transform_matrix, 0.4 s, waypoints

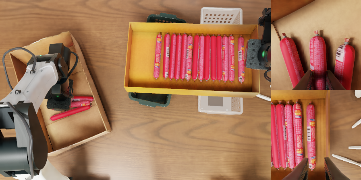R 386 -255 198, 33 -1 -94, -6 -100 -1, 20. L 280 319 28, -26 24 -93, 96 2 -27, 17. Camera 144 -3 875, 21 9 -97, 2 -100 -9
right matrix: 0.940 -0.064 0.335 0.386 -0.064 -0.998 -0.010 -0.255 0.335 -0.013 -0.942 0.198; gripper: 0.020
left matrix: 0.045 0.964 -0.263 0.280 0.970 0.021 0.243 0.319 0.240 -0.266 -0.934 0.028; gripper: 0.017

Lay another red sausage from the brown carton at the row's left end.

right matrix: 0.940 -0.064 0.337 0.386 -0.064 -0.998 -0.010 -0.255 0.336 -0.012 -0.942 0.198
left matrix: 0.126 0.985 -0.118 0.294 0.958 -0.090 0.273 0.314 0.258 -0.148 -0.955 0.137; gripper: 0.010
